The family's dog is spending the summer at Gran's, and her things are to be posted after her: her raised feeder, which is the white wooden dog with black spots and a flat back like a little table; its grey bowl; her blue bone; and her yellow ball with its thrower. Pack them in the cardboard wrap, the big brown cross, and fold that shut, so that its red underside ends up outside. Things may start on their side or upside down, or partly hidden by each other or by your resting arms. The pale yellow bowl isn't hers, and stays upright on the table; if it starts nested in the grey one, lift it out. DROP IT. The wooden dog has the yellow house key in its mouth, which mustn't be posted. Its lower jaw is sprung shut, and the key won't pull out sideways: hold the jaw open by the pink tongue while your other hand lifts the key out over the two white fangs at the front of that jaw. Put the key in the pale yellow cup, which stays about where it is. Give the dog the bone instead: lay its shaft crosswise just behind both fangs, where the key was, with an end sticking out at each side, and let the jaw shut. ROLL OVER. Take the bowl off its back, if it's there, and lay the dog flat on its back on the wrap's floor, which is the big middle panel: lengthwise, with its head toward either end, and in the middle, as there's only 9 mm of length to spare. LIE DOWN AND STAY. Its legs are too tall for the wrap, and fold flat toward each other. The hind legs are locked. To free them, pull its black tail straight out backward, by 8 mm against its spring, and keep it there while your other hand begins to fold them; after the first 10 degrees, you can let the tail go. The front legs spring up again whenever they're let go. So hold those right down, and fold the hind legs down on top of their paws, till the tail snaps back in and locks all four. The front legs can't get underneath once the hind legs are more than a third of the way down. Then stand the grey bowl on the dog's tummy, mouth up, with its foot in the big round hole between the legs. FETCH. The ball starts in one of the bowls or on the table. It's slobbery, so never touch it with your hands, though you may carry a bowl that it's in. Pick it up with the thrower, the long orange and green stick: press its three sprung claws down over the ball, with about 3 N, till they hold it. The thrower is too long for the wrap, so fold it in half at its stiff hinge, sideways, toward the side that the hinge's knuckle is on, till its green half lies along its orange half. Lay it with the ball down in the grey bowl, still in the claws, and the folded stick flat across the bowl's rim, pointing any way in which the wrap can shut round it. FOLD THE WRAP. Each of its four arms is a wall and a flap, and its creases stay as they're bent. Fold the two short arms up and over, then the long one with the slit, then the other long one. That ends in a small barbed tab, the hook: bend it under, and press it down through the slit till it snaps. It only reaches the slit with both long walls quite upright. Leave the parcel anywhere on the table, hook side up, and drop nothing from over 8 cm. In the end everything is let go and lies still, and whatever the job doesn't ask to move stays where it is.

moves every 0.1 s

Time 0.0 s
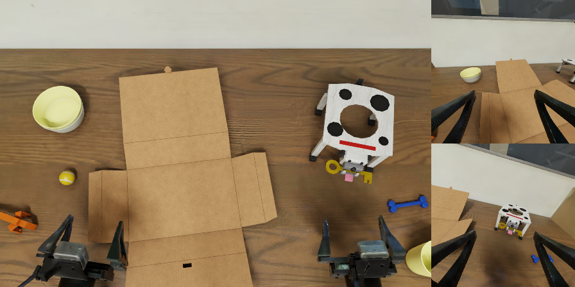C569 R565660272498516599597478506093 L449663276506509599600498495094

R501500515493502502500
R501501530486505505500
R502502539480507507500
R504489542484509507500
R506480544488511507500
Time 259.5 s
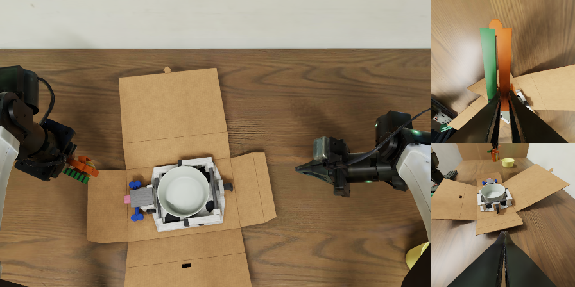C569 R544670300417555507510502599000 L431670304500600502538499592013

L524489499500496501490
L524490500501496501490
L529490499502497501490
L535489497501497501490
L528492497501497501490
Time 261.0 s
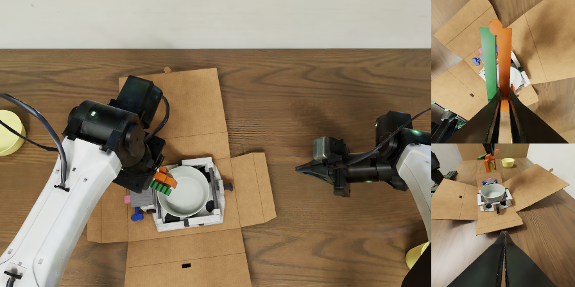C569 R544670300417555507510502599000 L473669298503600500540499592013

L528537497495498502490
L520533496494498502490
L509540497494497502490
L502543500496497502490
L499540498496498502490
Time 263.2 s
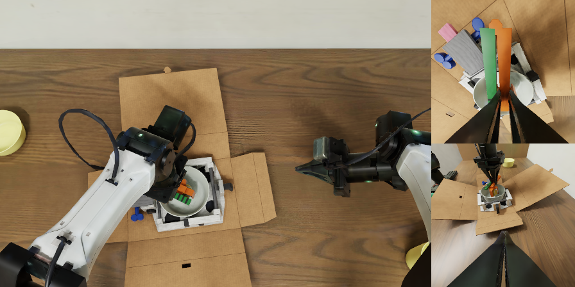C569 R544670300417555507510502599000 L480692298503600499539500592013

L498515498496499502490
L498512498497499502490
L498509499
L498508499
L498508499
L498508499
L499508499
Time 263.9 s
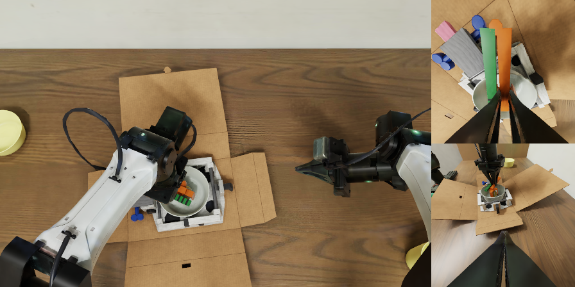C569 R544670300417555507510502599000 L480694297502600496538503592013

L499507499
L499505499
L498503500
L498503500
L499503500
L499503500
L499503500
L499503500
L499503500
L498503500
L498502500
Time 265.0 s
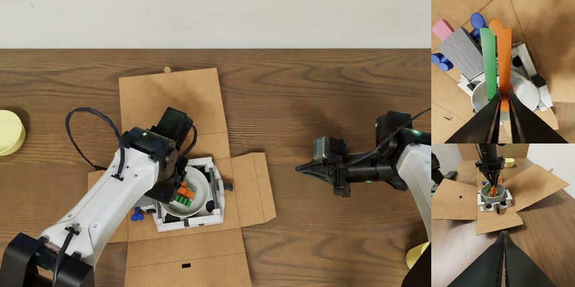C569 R544670300417555507510502599000 L480695297501600495538504593013

L498501499
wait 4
L499501501500500500514
L500501502500500500507
hold
hold
hold
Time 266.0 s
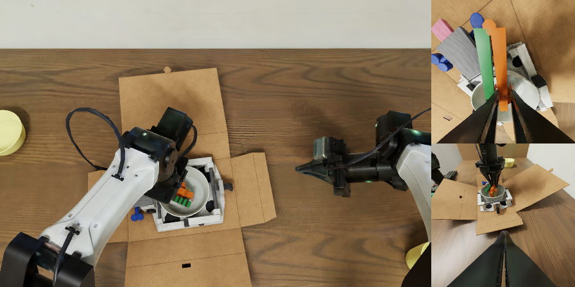C569 R544670300417555507510502599000 L480696297501600495538504593020

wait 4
L500498501
L500498501
L501498501
L501498501
L501498501
L500498501
L500498501
L500498501
R498515500 L501486503504501499500
R496530500 L502475504508501497500
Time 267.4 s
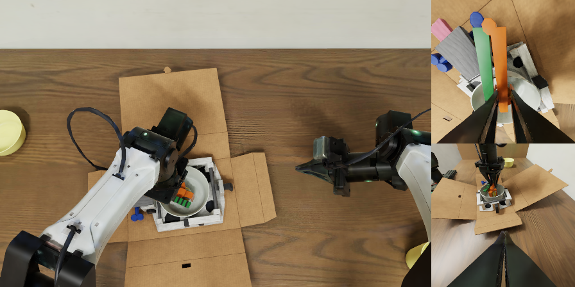C569 R544672301417555509510500599000 L480696297501600495538504593020

R494535496 L502470505509501497500
R492541491495501501500 L502459505511500496500
R491543492496501501500 L502455505512500496500
R490538490494500501500 L501459505511500496500
R489536489493500501500 L498454503508505499500
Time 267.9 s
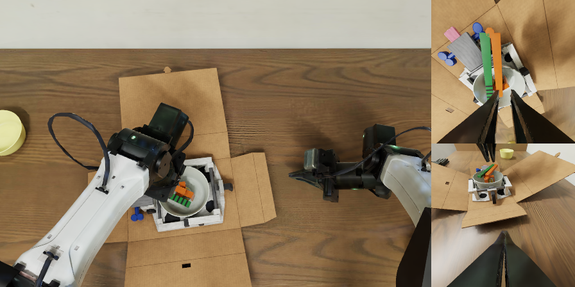C569 R544687301417555510511499599000 L480685299504600504538494592020

R489534491495500501500 L494450501504509503500
R488534491495500501500 L491454502510515503500
R488535490494499501500 L488463504516520503500
R490523490495499501500 L482472498517522504500
R492513491496500501500 L477478494515523506500
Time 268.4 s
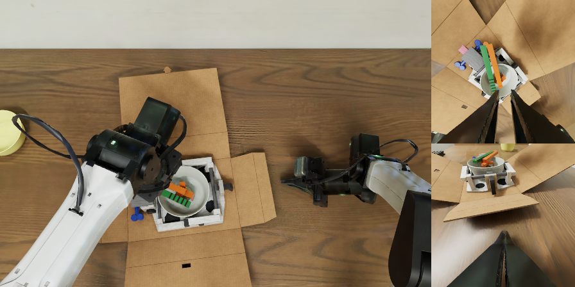C569 R541698301417555509511500599000 L478673299503599516554485583020

R494505492497500501500 L473483493514523507500
R494504492497500501500 L471485493515523507500
R494503493497499501500 L470486492515524507500
R494503493497499501500 L470486491515524507500
R494503493 L470488491515525507500
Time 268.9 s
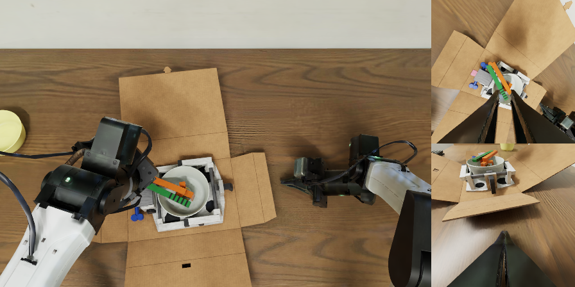C569 R541698301417555509512500599000 L468669297503594533572475564020

R494503494 L472490489514525506500
R494503494 L473493488513526506500
R494503494 L475494488514527506500
R494503494 L476497488514528506480
R494503494 L478498488514529505480
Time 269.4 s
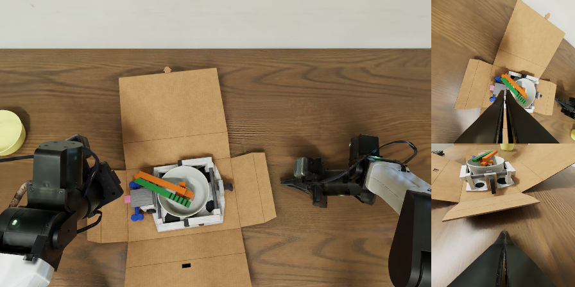C569 R541698301417555509512500599000 L452667294505586551589473537003

R494503494 L480500488514529505500
R494503494 L481501488515530505500
R495503494 L483503488515530505500
R497502495 L484504488516531505500
R499501497 L487506489517532505500
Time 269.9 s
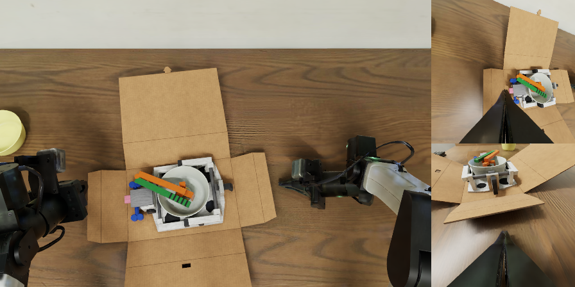C569 R540699300417555508511502599000 L439671290514579560597476509000

R499501498 L488507489518532505500
R499501498 L490509491519532504500
R499501498 L490512491519532504500
R499501498 L492516491519532504500
R499501498 L493516493520532504500
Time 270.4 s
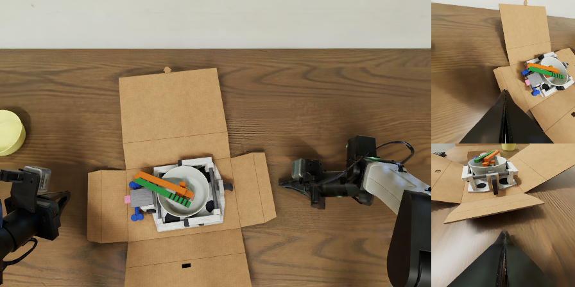C569 R540699300417555508511502599000 L428679286529570565596482477000

R499501498 L494518494521531504500
R499501498 L494519495523530504500
R499501498 L494520496524529505500
R499501498 L494520497525529505500
L497506501522521504500
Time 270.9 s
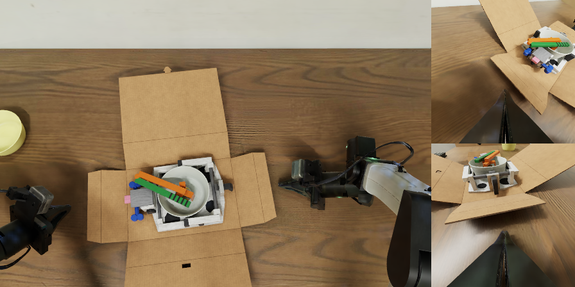C569 R540699299417555508511503599000 L424694282547563562585487449000

L497503506522517505500
L498502507520513504500
L498507506516510502500
L498503505514507501500
L498499507512504501500
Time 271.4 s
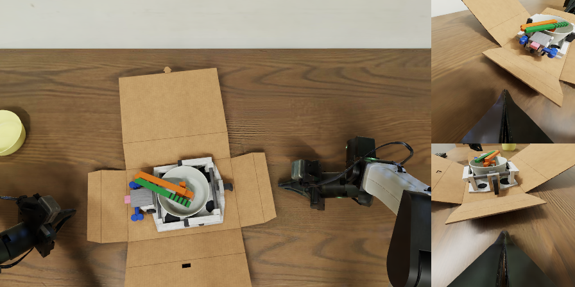C569 R540699299417555507511503599000 L423702281555557561576497435000

L499498507511502500500
L500499506508501499500
L504500503506501497500
L505500501505501496500
L507501501505501496500
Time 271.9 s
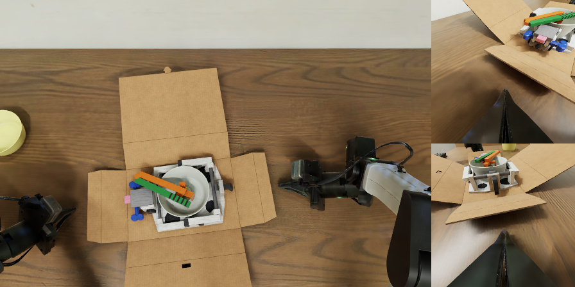C569 R540699299417555507511503599000 L422705283554556563574503433000

L507501501505501496500
L508499500505501496500
L508497499504500495500
L508494500505500496500
L508494500504500495500
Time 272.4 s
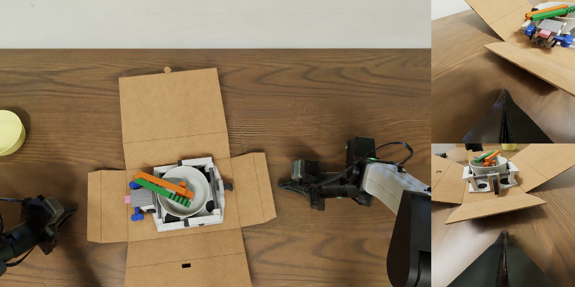C569 R540699299417555507511503599000 L421707283553556563574505433000

L508493500504501495500
L507492500504500495500
L507492500504500495500
L507492500504500495500
L507492500504500495500
L507492500504500495500
L508492500504501495500
L508492500504501495500
L506493500503500496500
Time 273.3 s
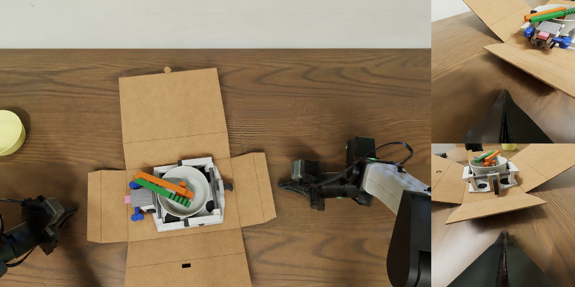C569 R540699299417555507511503599000 L422707283554555564574504433000

L505494500503500496500
L505494500503500496500
L505494500503500497500
L505494500503500497500
L504494500503500497500
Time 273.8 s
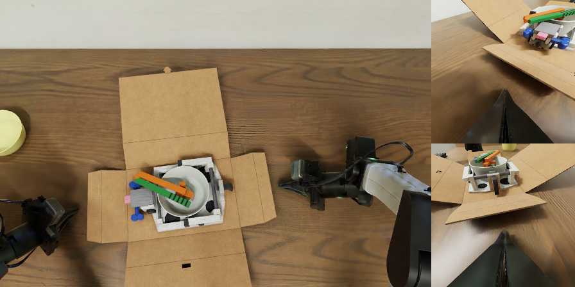C569 R540699299417555507511503599000 L422707283554555564574504433000

L504494501503500497500
L504494501503500497500
L504494501503500497500
L504494501503500497500
L504494501503500497500
L503495501502500498500
L501496501
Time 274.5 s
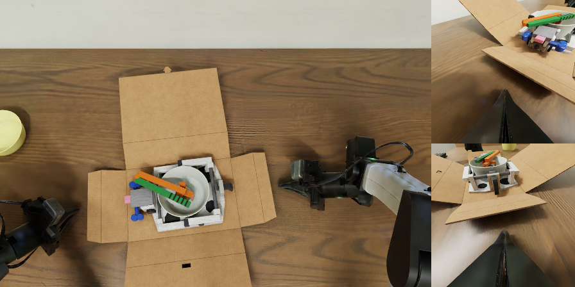C569 R540699299417555507511503599000 L423706283556552565575503433000

L500497500
L500497500
L500497500
L500498500
L500498500
L500497500
L500498500
L500498500
L500498500
L500498500
R492502499 L508500501
R484504498 L516502503
R478503495 L522501503
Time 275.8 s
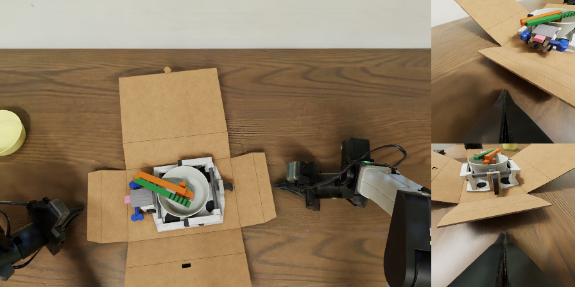C569 R536701299416554508510501600000 L426707284555552565574506433000

R477500495497501500500 L524499503
R483491496497502499500 L519490502498499498500
R489483496497502497500 L514483501497498498500
R492476499499502497500 L510477503
R492470503502502497500 L511476503
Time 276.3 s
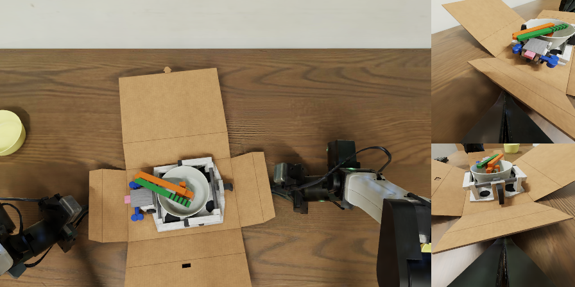C569 R530699297416553506510505599000 L433703285556550566574506433000

R488469502502501498500 L513479502
R486470501 L515481501497498499500
R485472501 L517484501497498499500
R483473500 L519485501497498499500
R483476501 L518488502497498500500
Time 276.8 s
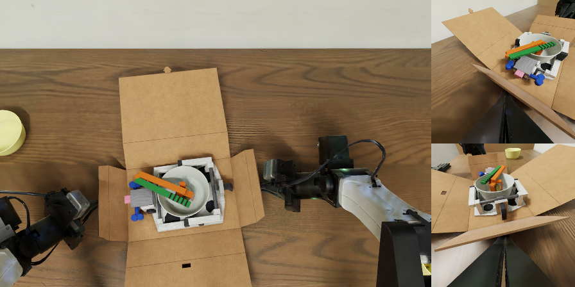C569 R523691296416554505509505599000 L441694286557550566574505432000

R484479501 L516491502497498500500
R486481501 L512493503498498500500
R491484501 L507496502
R493485502 L506497502
R492485502503501500500 L507497502
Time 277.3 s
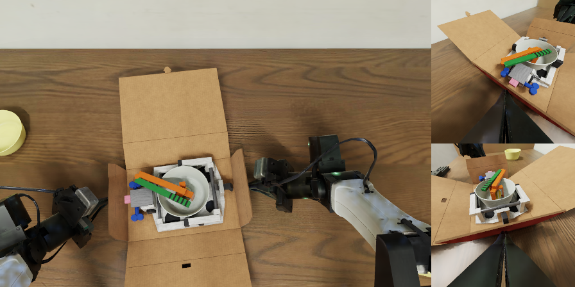C569 R518689296417555505511506599000 L446692286557550565574504433000

R491485501504501500500 L508497502
R490485501504501499500 L508497502
R491485501503501499500 L508497502
R492485501 L507497502
R494486501503500500500 L504497502
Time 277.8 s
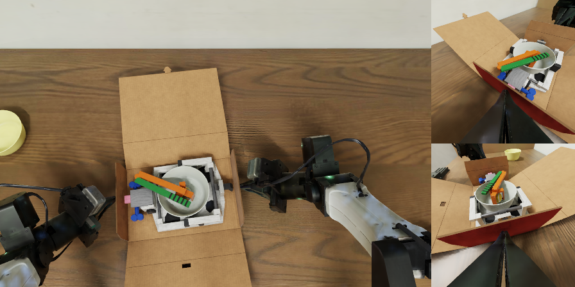C569 R515688295417555506511506599000 L449691287557551565574503433000

R497486502504500500500 L501498501
R497486502504500500500
R498486502504500500500
R498486502505500500500
R498486502505500500500
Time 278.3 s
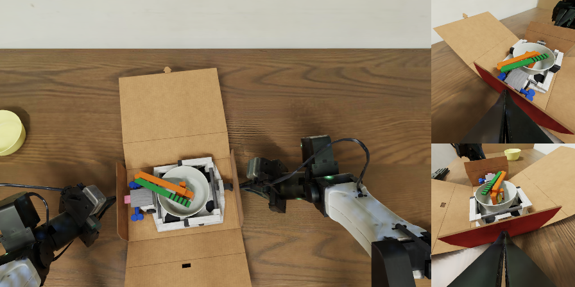C569 R515688295417555506512507599000 L449691287556551565574503433000

R498486502505500500500
R498486502505500500500
R498487502505499500500
R498487502505499500500
R498486502505499500500
R498486502504499500500
R498486502504499500500
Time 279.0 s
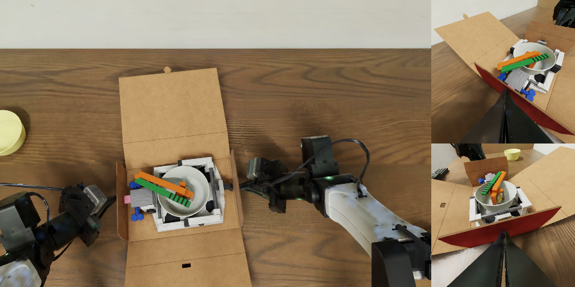C569 R515688295417555506512507599000 L449691287556551566575504434000

R497483503505499500500
R498479503505499500500
R498479503505500500500
R498480505506500500500
R498484506506500500500
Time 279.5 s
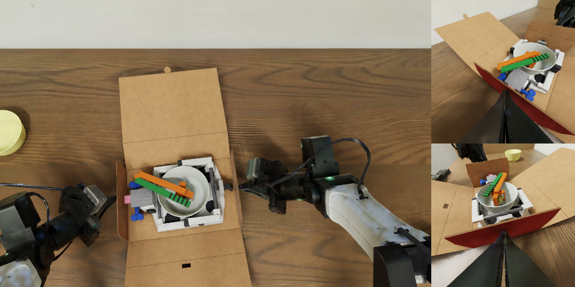C569 R515687295417555505511507599000 L449691287556551566575504434000

R498488506505500500500
R498488505505500500500
R499488505505500500500
R499488505505500500500
R499489505505500500500
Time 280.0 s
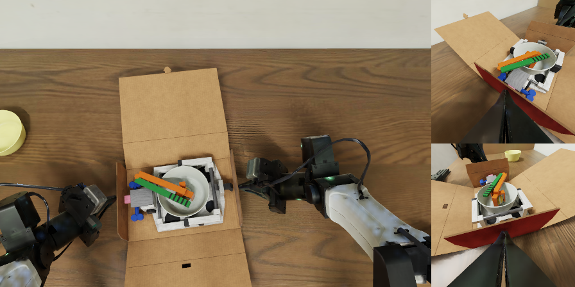C569 R515687295417555506511507599000 L449691287556551566575504434000

R499488505505500500500
R499489504504500500500
R499489504504500500500
R499489504504500500500
R499489504504500500500
R499489504504500500500
R499489504504500500500
R499489504504500500500
R499490504504500500500
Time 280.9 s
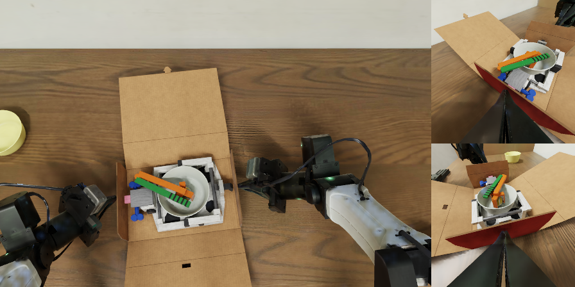C569 R515685295417555507511505599000 L449691287555551566575504434000

R500493503
R500497503
R500498503
R501499503
R501499502
R501499502
R500499502
R501499502
R501499502
R501499502
R501499502
R501499502
R498497501500500500500 L503499499499501499500
R495495499499499500500 L507498497499501498500
R495495499 L506498497
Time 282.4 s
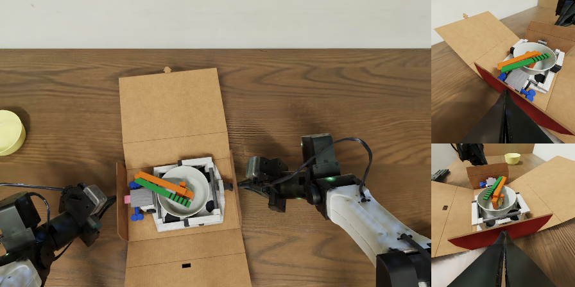C569 R514684295417555507511504599000 L449691287555551566575504434000

R493496499 L509499497498501498500
R491497498 L511499497498501498500
R490497498499499500500 L511500497498501498500
R489499497 L512501497497502498500
R489501497499499500500 L514503497497502497500
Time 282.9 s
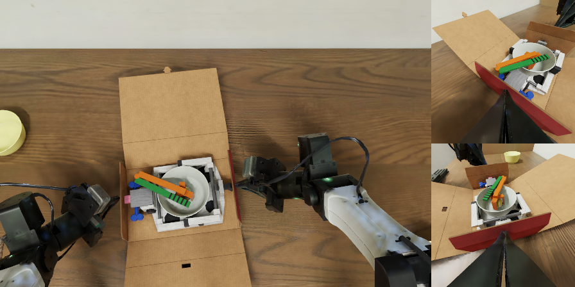C569 R513684295418556508512504599000 L451691287554553566575504434000

R490502497498499500500 L514504497497502497500
R493503496 L512503496497501497500
R494503496 L509502496497501497500
R495503496 L509502496498502497500
R495503496 L509502496498503497500
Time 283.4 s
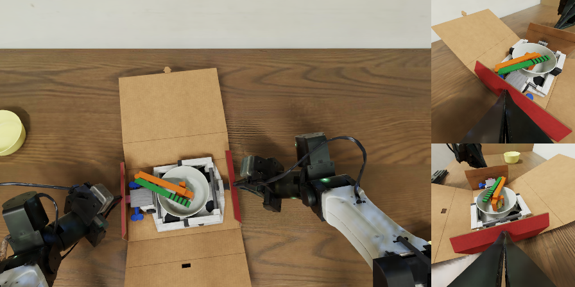C569 R512684295418556508512505599000 L452691287553553566576503435000

R495503496 L509502496498503497500
R494503496 L509502496498503497500
R495503496 L509502496498503497500
R495503496 L509502496498503497500
R495503496 L509502495498503497500
R495503496 L509502496498503498500
R495503496 L509502496498503498500
R495503496 L509502496498503498500
R495503496 L508502496498503497500
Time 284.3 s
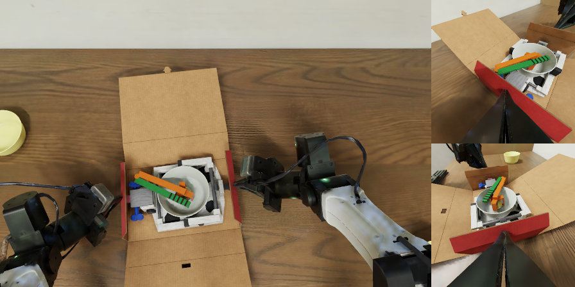C569 R512684295418556508513505599000 L452691287553553566576503436000

R495503496 L508502496498503497500
R495503496 L508502496498503497500
R488502497500499500500 L515502499500503498500
R482501498501499501500 L522502502501503498500
R481508495 L526507500499502497500
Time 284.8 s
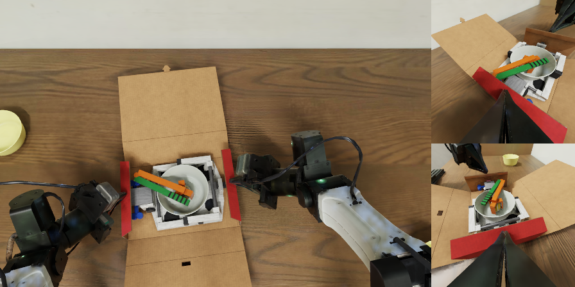C569 R508682297417555510512500599000 L456690289555550567574508434000

R484516491496500499500 L523513497496500497500
R496529489492502496500 L509525494491497498500
R506537491490504494500 L499532493489495500500
R512539494490505494500 L492532493489494501500
R513537495491505493500 L492526494491494502500
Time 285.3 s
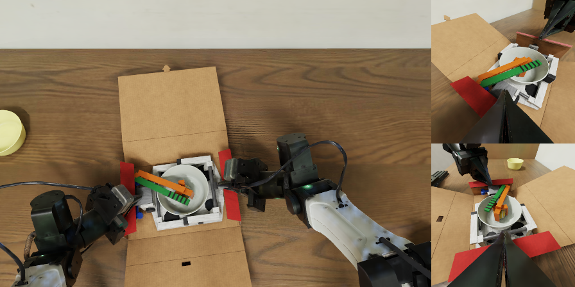C569 R503684295416553508509500600000 L462693288559549564572503431000

R513535495491505493500 L492522494492494503500
R511517499495504496500 L492508498495495502500
R508503501497503498500 L493495502499496502500
R508504501497503498500 L493494503499496502500
R508504501497503498500 L493496504500496502500
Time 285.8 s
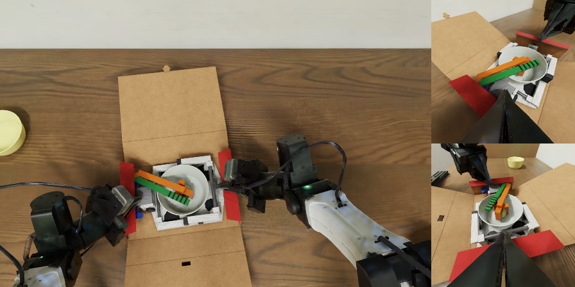C569 R503684295416554507509501600000 L462693287558550564573502432000

R508504502498503498500 L493496506501497502500
R508504502498503498500 L493496506501497502500
R508504502498503498500 L493496506502497502500
R508504502498503498500 L493496506502497502500
R508505502498503498500 L493496506502497502500
R507504503499502498500 L493496506502497502500
